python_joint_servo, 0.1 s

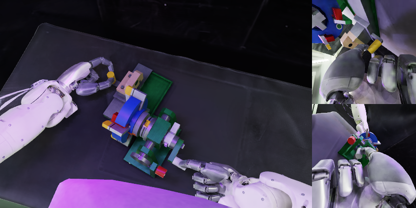R joints 93 -55 -40 112 21 -6 -9, 325 -29 107, 1 100 0, -1 0 100, 16, tips -41 -82 196, -39 -105 197, -21 -75 99, -2 -79 92, 15 -87 82. L joints 41 -46 32 64 -73 -11 17, 553 236 71, 34 -80 -50, 92 39 0, 21, tips -44 82 196, -43 112 197, -20 75 102, 0 77 96, 19 83 84. Camera 187 3 796, 38 9 -92, 24 -97 0
right.servo_j([1.618, -0.963, -0.699, 1.947, 0.369, -0.096, -0.161])
right.gripper.move(0.016)
right.move_thumb(-0.041, -0.082, 0.196)
right.move_index(-0.039, -0.105, 0.197)
right.move_middle(-0.021, -0.075, 0.099)
right.move_ring(-0.002, -0.079, 0.092)
right.move_little(0.015, -0.087, 0.082)
left.servo_j([0.712, -0.809, 0.558, 1.116, -1.280, -0.184, 0.293])
left.gripper.move(0.021)
left.move_thumb(-0.044, 0.082, 0.196)
left.move_index(-0.043, 0.112, 0.197)
left.move_middle(-0.020, 0.075, 0.102)
left.move_ring(0.000, 0.077, 0.096)
left.move_little(0.019, 0.083, 0.084)

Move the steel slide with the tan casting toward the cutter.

right.servo_j([1.617, -0.963, -0.701, 1.945, 0.369, -0.109, -0.158])
right.gripper.move(0.000)
right.move_thumb(-0.041, -0.081, 0.196)
left.servo_j([0.722, -0.799, 0.558, 1.102, -1.281, -0.177, 0.293])
left.gripper.move(0.000)
left.move_ring(0.000, 0.077, 0.095)
